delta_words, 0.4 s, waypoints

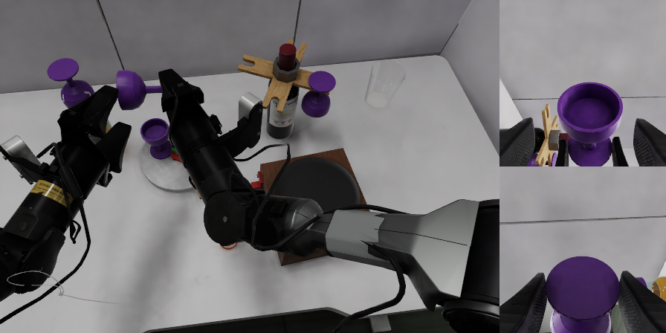R -111 411 368, -45 2 89, -3 100 -3, 49. L -187 412 331, 33 3 94, 5 -100 1, 69. Camera 694, 0 86 51, 100 0 0

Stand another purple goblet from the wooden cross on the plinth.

R close 10 L right 8 up 4 away 34 tipaway 1 cw 1 tipright 1 open 1
